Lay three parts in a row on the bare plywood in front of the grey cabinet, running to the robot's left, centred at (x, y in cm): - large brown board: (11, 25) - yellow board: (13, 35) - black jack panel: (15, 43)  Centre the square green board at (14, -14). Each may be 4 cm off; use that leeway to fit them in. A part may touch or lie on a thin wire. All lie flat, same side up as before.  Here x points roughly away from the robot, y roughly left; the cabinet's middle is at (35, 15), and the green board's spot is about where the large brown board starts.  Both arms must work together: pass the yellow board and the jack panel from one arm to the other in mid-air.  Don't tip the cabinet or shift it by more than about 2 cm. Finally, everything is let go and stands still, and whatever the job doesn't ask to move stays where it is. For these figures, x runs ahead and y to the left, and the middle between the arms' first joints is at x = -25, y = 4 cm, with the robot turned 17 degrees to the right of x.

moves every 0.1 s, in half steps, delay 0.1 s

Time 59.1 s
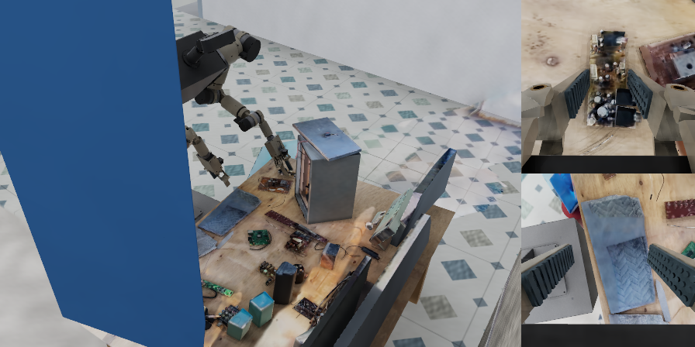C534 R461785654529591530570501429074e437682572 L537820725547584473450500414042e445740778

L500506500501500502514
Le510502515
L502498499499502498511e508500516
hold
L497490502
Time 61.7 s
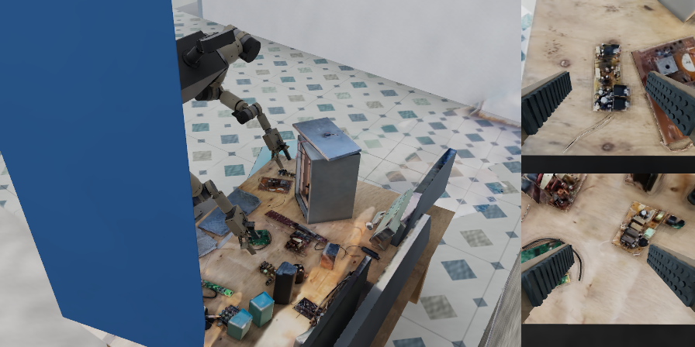C534 R498808567550586491477504403074e421694547 L534811727546585474449501414075e444738783

R452528255491552494500e450516454
R449516315492538496500e461510468
R466506393494522499500e478506481
R488500465497508499500e493502493
R497500495
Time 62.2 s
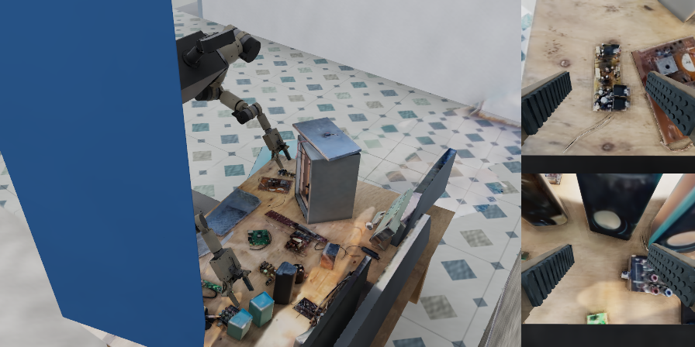C534 R489813517546583467442500418074e410698537 L534811727546585474449501414075e444738783

hold
hold
hold
R506510498
R513518494503502501500
R513518494
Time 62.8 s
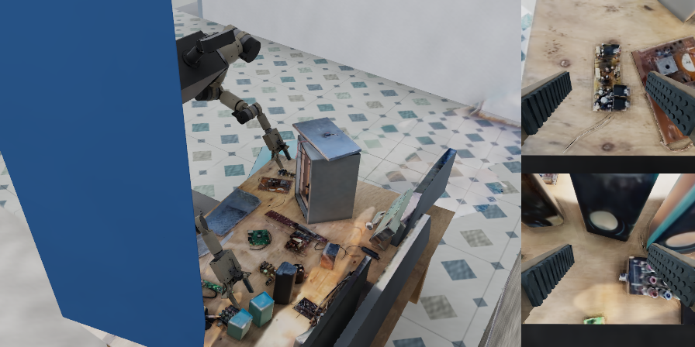C534 R490815516546583467442500419074e411699538 L534811727546585474449501414075e444738783

R514518495
R514520495501500502500
R511520495
R508516497
R506516498
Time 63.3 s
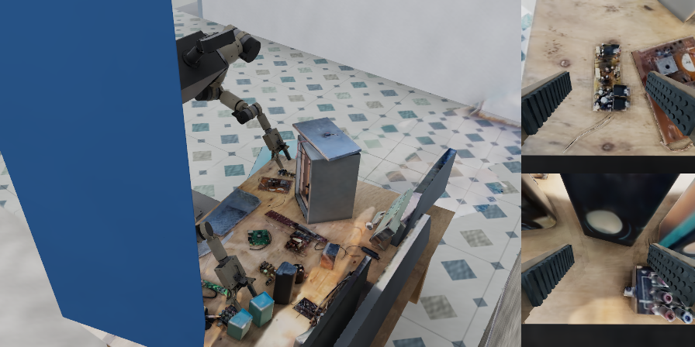C534 R493820514545584468441500419074e414705545 L534811727546585474449501414075e444738783

R505518497
R503516498
R496508508
R488502515
R486500515
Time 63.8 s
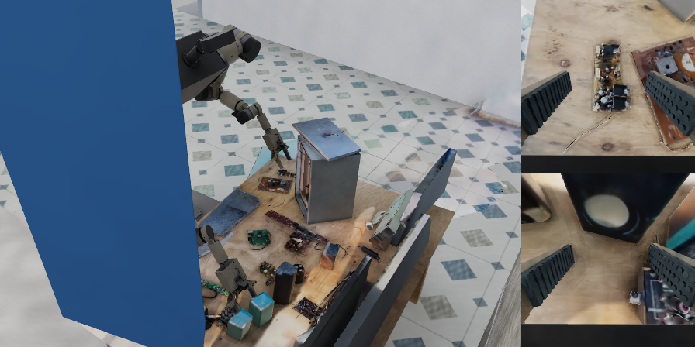C534 R493823516545584468441500419074e414708547 L534811727546585474449501414075e444738783

R486500515
R486500515
R485500513
R485500513
R485500513
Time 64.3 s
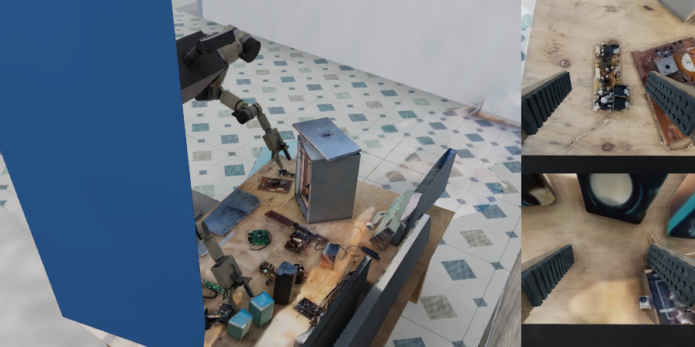C534 R489823519545584468441500419074e411707543 L534811727546585474449501414075e444738783

R485500513
R485500513
R490490507501508502500
R497478499503514501500
R498476501504514499500
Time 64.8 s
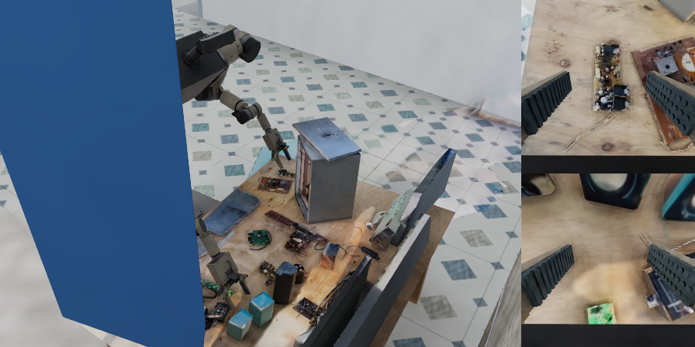C534 R485822522543584467438501422074e411704541 L534811727546585474449501414075e444738783

R496478501504516499500
R490482500506524501500
R484488498508530502500
R484492501507530500500
R483492500507532500500
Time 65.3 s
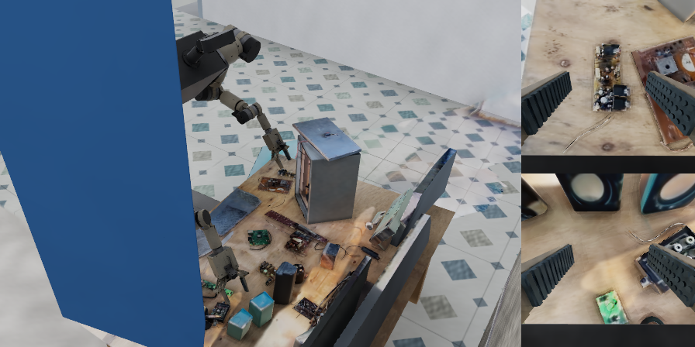C534 R482817521533586462419505441074e413699540 L534811727546585473449501414075e444738783

R482492502509530499500
R484492501509528499500
R490496500504516499500
R491496501504516499500
R486494500506522501500
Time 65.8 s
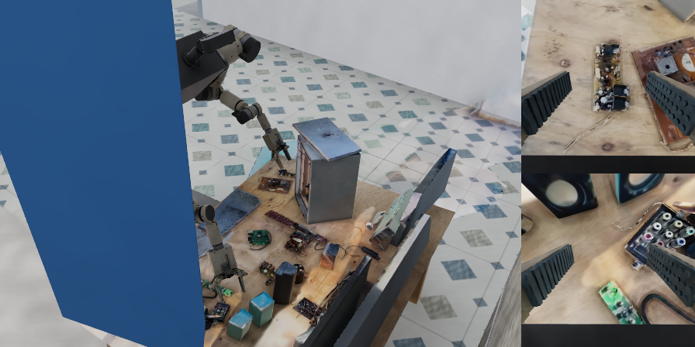C534 R478816521525589461409508460074e414698540 L534811727546585473449501414075e444738783

R491494501504518499500
R491496501504518499500
R490496500504518499500
R493496500504516499500
R493496500503514501500
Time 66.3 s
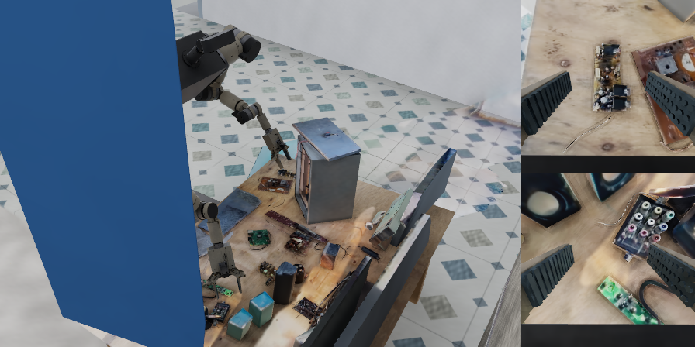C534 R474814521517591461403509479074e415697541 L534811727546585473449501414075e444738783

R493496500503512501500e511488505
R493496500504512499500e509486503
R494496499503510501500
R494498499503510501500
R496498501502508499500
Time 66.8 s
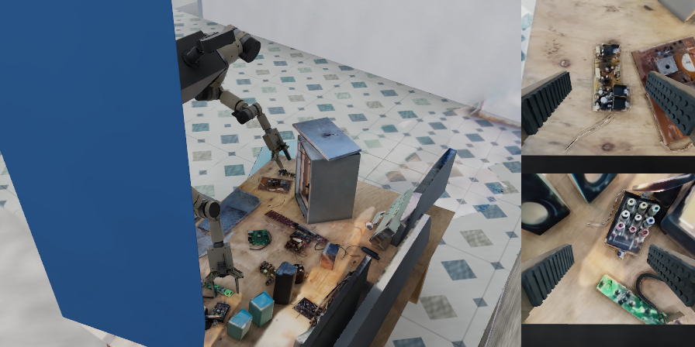C534 R472814521512592463401510491074e416695541 L534811727546585473449501414075e444738783

R496498501502508499500
R497498499503506501500
R497498499501506502500
R497498499500506500500
R498498501502506499500
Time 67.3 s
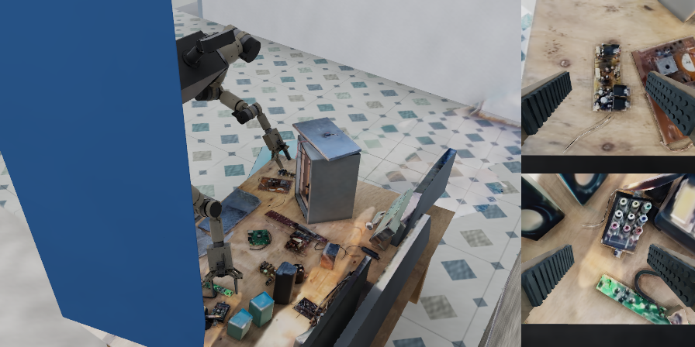C534 R471813521510592463400509497074e417695541 L534811727546585473449501414075e444738783

R496498501502506499500e507488503
R497498499502508499500e508488504
R496496498501506502500
R496498501503506501500
R497498499502508499500
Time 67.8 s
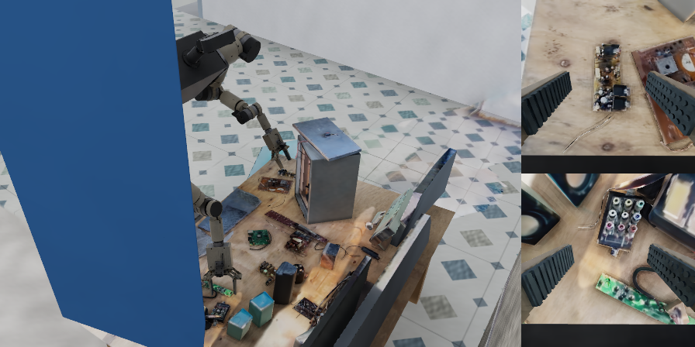C534 R470813521508593464401510503074e417693542 L534811727546585473449501414075e444738783

R496498498502506499500
R497498499502504499500
hold
hold
hold
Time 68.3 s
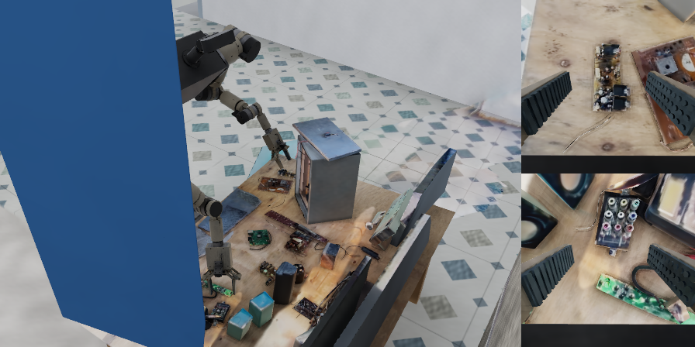C534 R469812521507593465401510508074e418694542 L534811727546585473449501414075e444738783

hold
R499508491495508503496
R498516482491516504500
R498522487492516503492
R497522488494516502494
R498524494497508499500
R499526496
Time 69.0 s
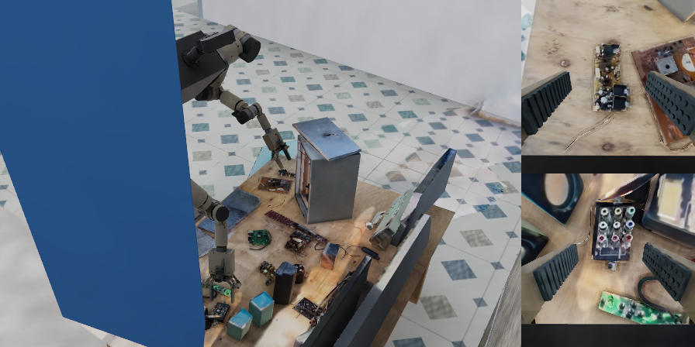C534 R468818517500591458403509520067e421700550 L534811727546585473449501414075e444738783

R499522496e510514525
R499518498e510510525
R501506497498498501484
R500502500498500501484
R500502500500500500484
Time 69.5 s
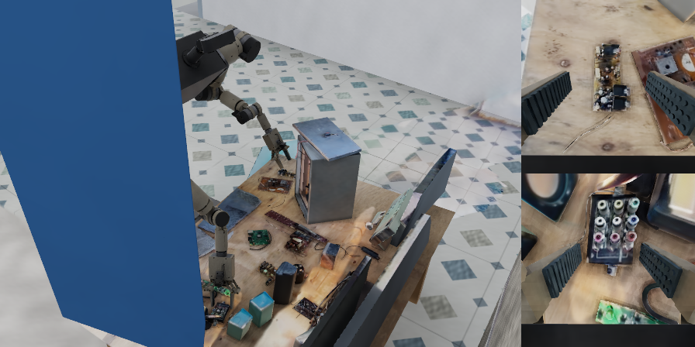C534 R468821516500591458402509520052e422703554 L534811727546585473449501414075e444738783

R500502500500500500493
R499500498500500500490
R500500500500500500490
R499500498500500500485
R500500500500500500485
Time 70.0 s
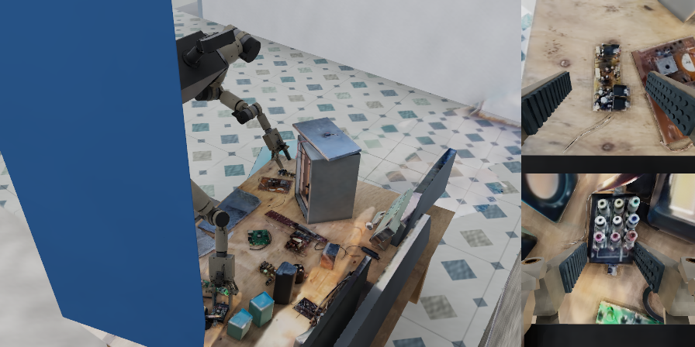C534 R468821516500591458402509520049e422704554 L534811727546585473449501414075e444738783

R504498509500500500485
R506496520
R508490519
R508488519
R504494509
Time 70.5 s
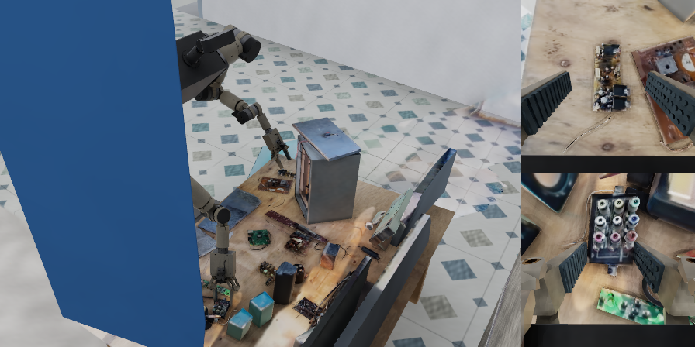C534 R469820520500591458402509520049e423702554 L534811727546585473449501414075e444738783

R503488505
R504480509
R503478508
R502476506
R502476506
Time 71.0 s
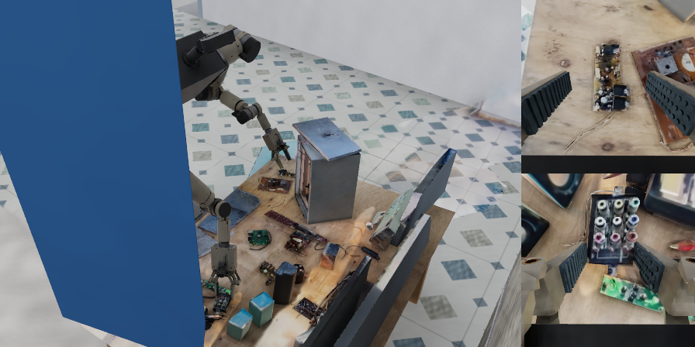C534 R470816522500591458402509520049e424698553 L534811727546585473449501414075e444738783

R502476506
R502476506
R503478508
R502488503
hold
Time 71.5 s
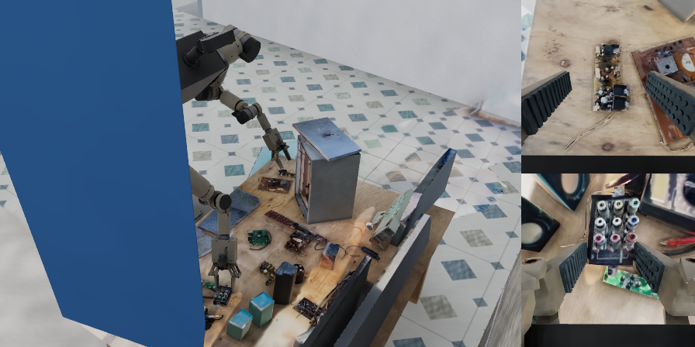C534 R471810525500591458402509520049e425693551 L534811727546585473449501414075e444738783

hold
hold
R508498509500494500490e502498503
R533498538503474501490e507496510
R562498577504450499490e513494520
R580494615504430499490e519490528
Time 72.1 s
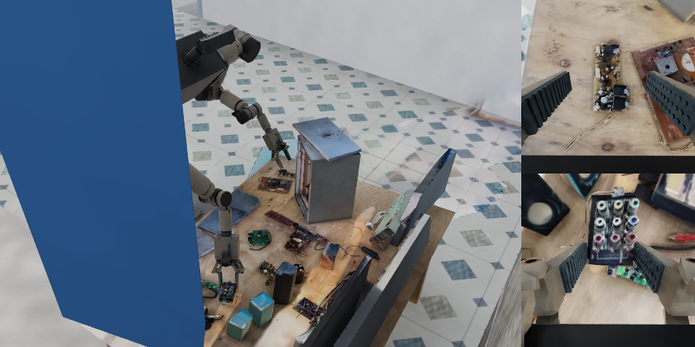C534 R476809531506591460400509505049e426692552 L534811727546585473449501414075e444738783

R588490655506412501490e525488536
R583484690504400499490e526484543
R563480721503388498490e527482547
R534476738502382499490e526480550
R499474745501380497490e524480554
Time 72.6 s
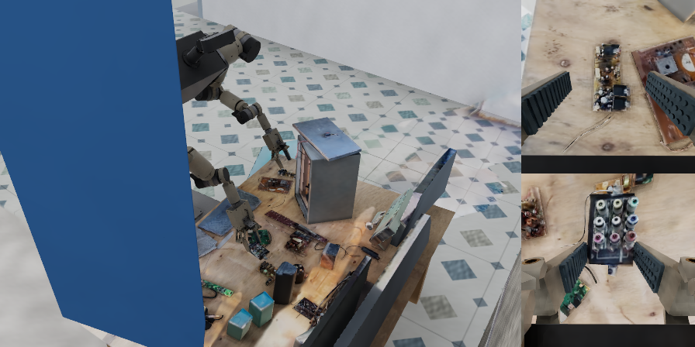C534 R497805590537593490449510414049e433687564 L534811727546585473449501414075e444738783

R463474740499382496490e522478553
R430474717498388494490e518478551
R408474693501396494490e514478546
R399478653501408494490e511480541
R404482616501424494490e509484535
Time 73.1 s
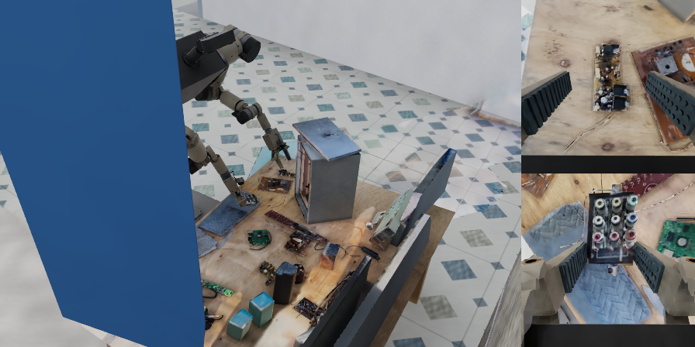C534 R479798643533591527544511411049e437682576 L534811727546585473449501414075e444738783

R425488578499446496490e505490525
R454492543501470497490e503494515
R483496514502490499490e501498504
hold
hold
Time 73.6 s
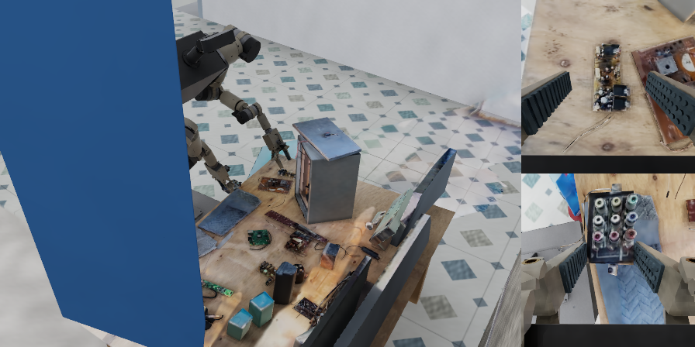C534 R465796658524590537572510431049e439680581 L534811727546585473449501414075e445738783

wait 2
L499498488498502501500e503502498
L495494457494510502500e514508493
L489486416491520504500e530516484
L480476381489530505500e547524473
L467464355487540506500e559528465
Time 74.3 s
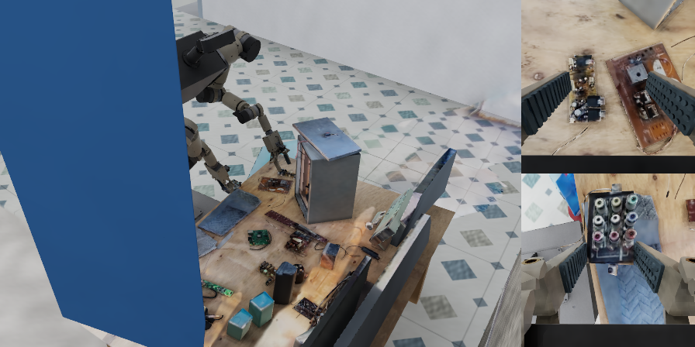C534 R465796658524590537572510431049e439680581 L531808709538584462437493423075e452741779

L450454341487550506500e571528459
L433442337488560501500e578524454
L415436350491570497500e584518450
L398438371495576496500e588512445
L392442402499580491500e590504444
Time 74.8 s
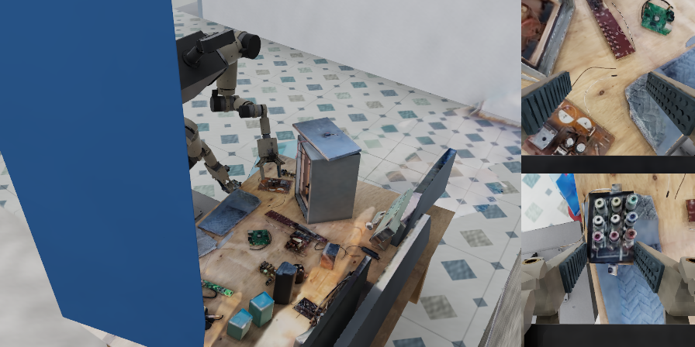C534 R465796658524590537572510431049e439680581 L511795671508581442406486468075e470747769

L390450434503582486500e587496446
L397464469506578484500e583490448
L411478497509574484500e577484453
L432490517512570482500e571480455
L453496530512560482500e560478460
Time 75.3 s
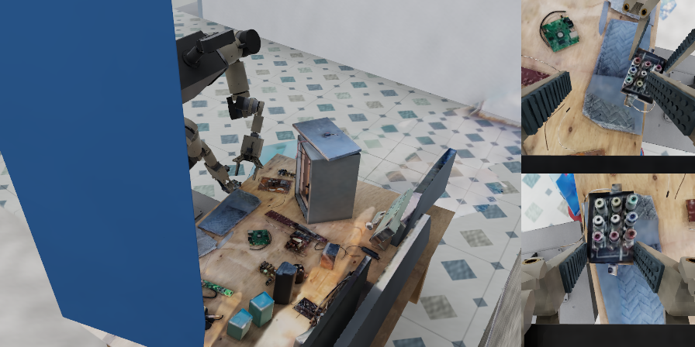C534 R465796658524590537572510431049e439680581 L482786661476586454410497543075e492745755

L469500533512548485500e546480471
L483502528509536489500e533484478
L492502517505520494500e519492489
L499502506e506498498
hold
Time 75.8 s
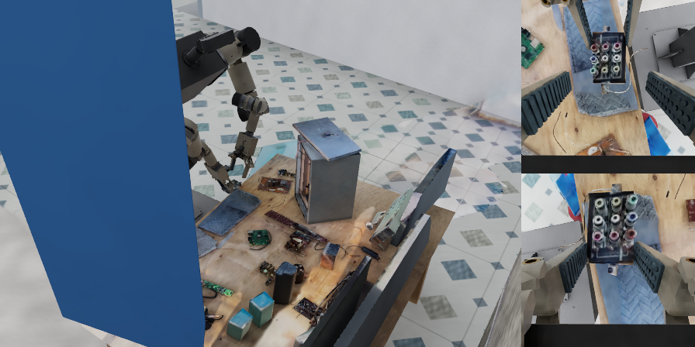C534 R465796658524590537572510431049e439680581 L476786667471591471429500571075e502741748

hold
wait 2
L498510497503498501494
L495520496503498501494
L493520497503500501491
L493522497504500499495
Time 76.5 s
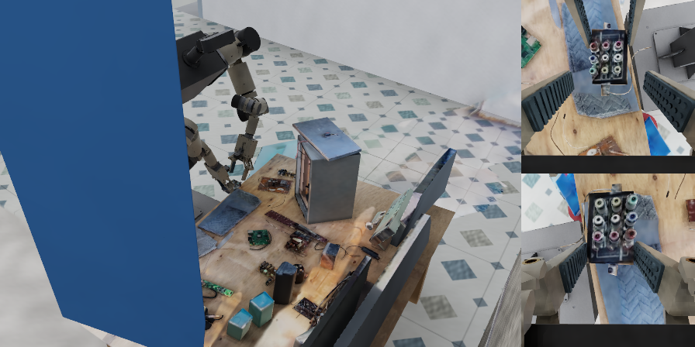C534 R465796658524590537572510431049e439680581 L475789667472592473429499570070e501741747

L494522495
L494520495
L496512498
L497508499
L496510498
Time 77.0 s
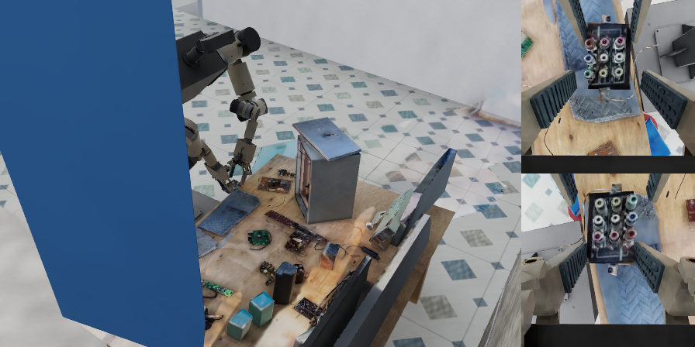C534 R465796658524590537572510431049e439680581 L474794666472592474429498570067e500741747

Re497512492 L497508499500500500484
Re497512492 L497502499500500500484
L499500498500500500483
L499500498500500500492
L500500500500500500490
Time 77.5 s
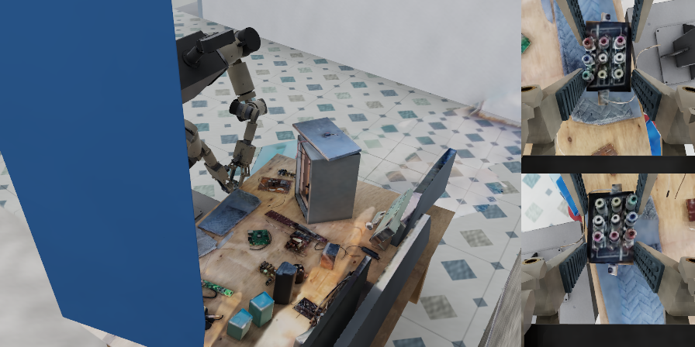C534 R465796658524590537572510431049e438681580 L473795666472592474429498570049e499741747

L500500500500500500491
L499500498500500500486
L499500498500500500486
R500500500500500500514e497514492 L500500500500500500487
Re496514491
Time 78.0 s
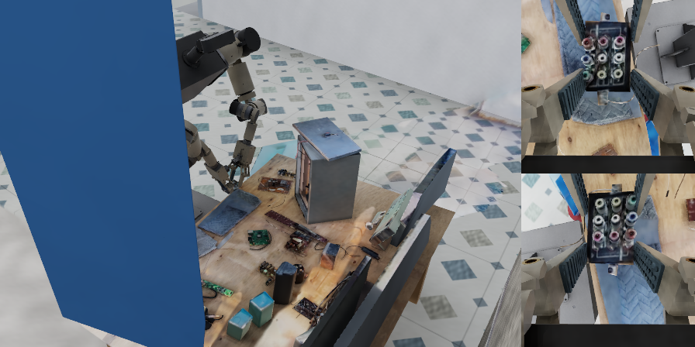C534 R465796658524590537572509431050e438681580 L473795666472592474429498570047e499741747

R500500500500500500509
R500500500
R499492498
R497486495
R498488494
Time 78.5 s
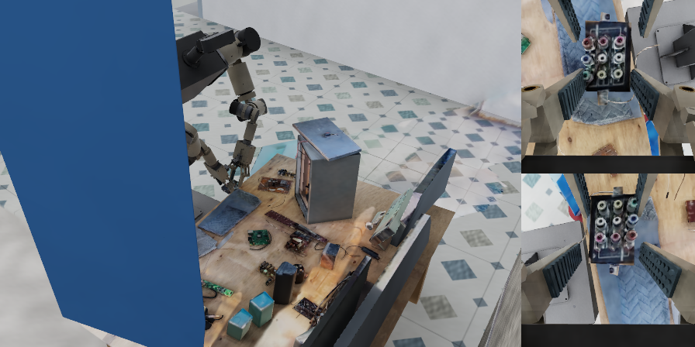C534 R465795658524590537572509431061e438681579 L473795665472592474429498570047e499741747

R499490496e497504485
R498484494500500500505e498500482 L501494502
R496478493500500500505 L502486503
R496476491500500500513 L504484502
R494474492500500500511 L504484502
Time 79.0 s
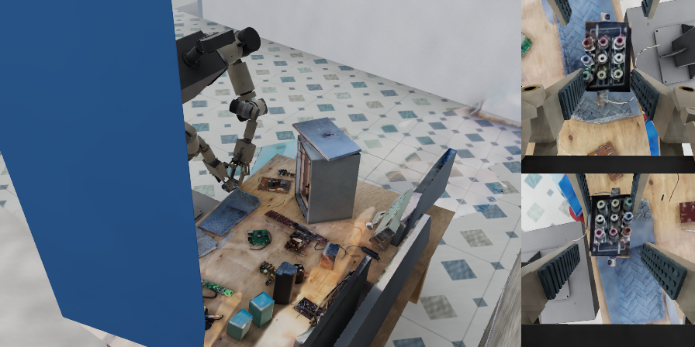C534 R464790656524590537572509431066e438679576 L474793666472592474429498570047e500741747

R498486494498500501507 L503492501
hold
Re497510492
Re497512492
hold
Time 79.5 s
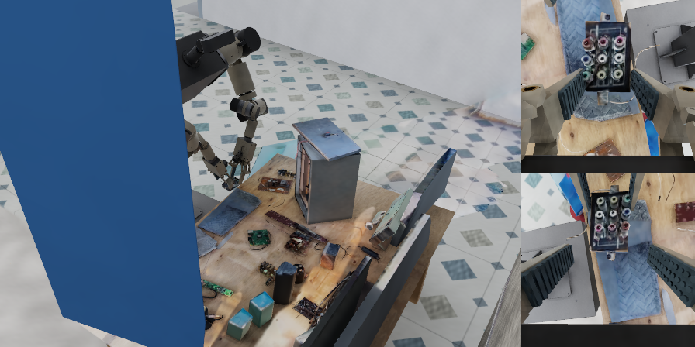C534 R464788655524590537572510431074e438676574 L474791666472592474429498570047e500741746

hold
hold
hold
hold
hold
hold
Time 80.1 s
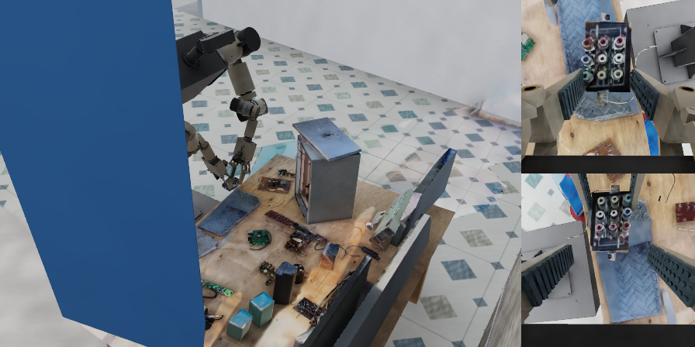C534 R464788655523590537572509431074e438677574 L474791666472592474429498570047e500741747

L504500499498492504490e495504511
L518504498497474509490e484514533
L539514505495450518490e467522559
L570524521496428522490e452526586
L602538551499412520490e437522603
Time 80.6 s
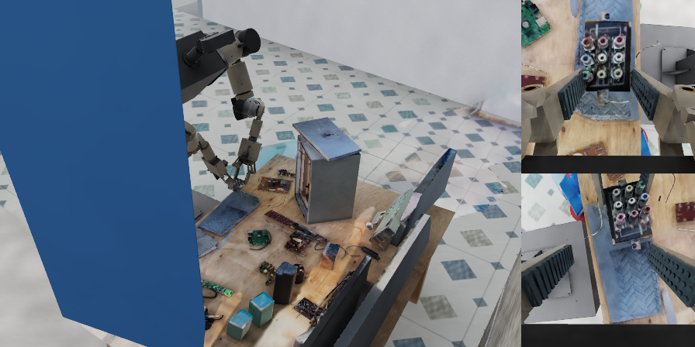C534 R464788655523590537572509431074e438677574 L484794667474588460408491539047e492744760

L628554592501404516490e424514619
L645564643506400513490e418500628
L654562691511402505490e418484625
L644550724514410495490e421468619
L621532732517424489490e431460605
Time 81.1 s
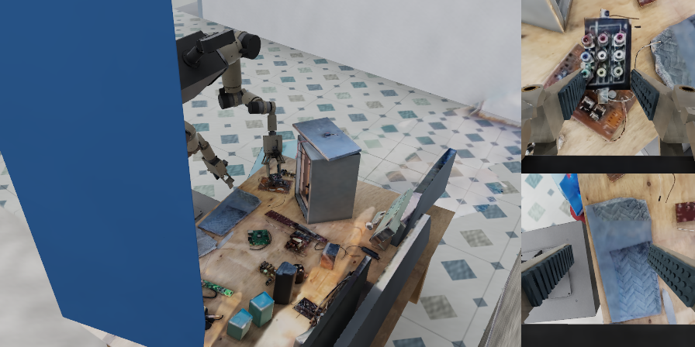C534 R464788655523590537572509431074e438677574 L521807703508588454412485455047e475744788

L594512714517440486490e442456585
L564498669515458487490e459464561
L534494600509478492490e478476535
L509498535503492498490e492492513
L502500506
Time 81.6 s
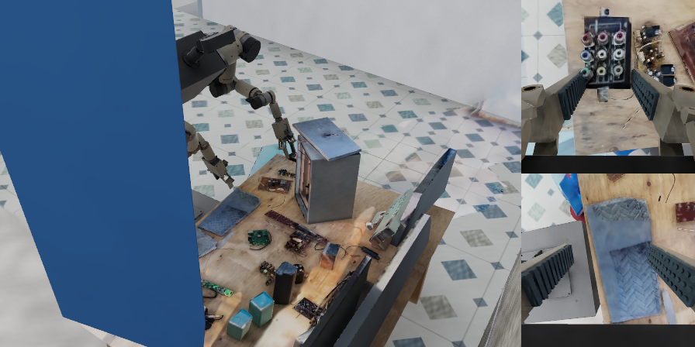C534 R464788655523590537572509431074e438677574 L541809746534590473438500421047e463736806

hold
hold
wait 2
L498512501
L498522501
L497524502501502502490
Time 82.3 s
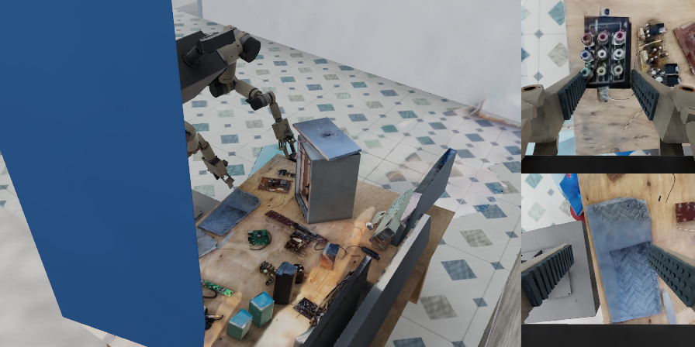C534 R464788655523590537572509431074e438677574 L541810746534590474439500421047e463736806

L497526502
L498526501
L498524501
L498522501501500502490
L498522501
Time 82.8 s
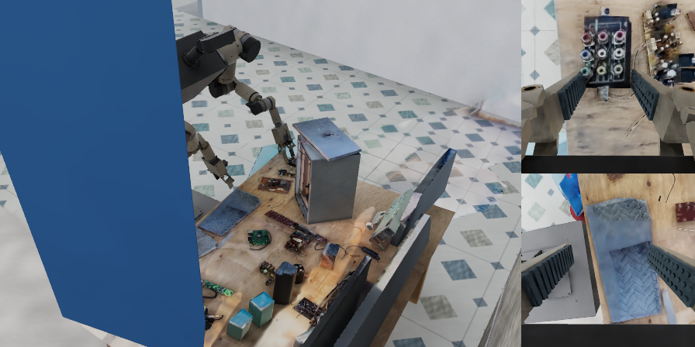C534 R464788655523590537572509431074e438677574 L540817747533591474438500421047e462736805

L500516500
L500512500
L500506500500500500514
hold
L500500500500502500511
